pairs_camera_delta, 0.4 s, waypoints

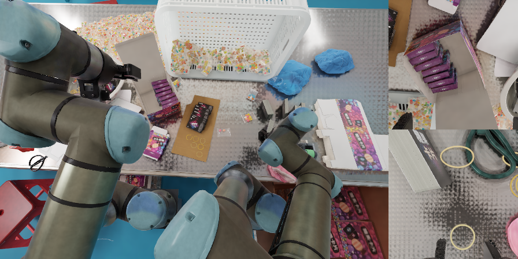R 327 83 813, 2 37 93, 64 71 -29, 36. L -220 -156 534, 2 -10 100, -100 1 2, 88. Camera 852, -2 -37 -93

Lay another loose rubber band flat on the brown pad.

R: position x=+0 y=+20 z=+44 grip=+1
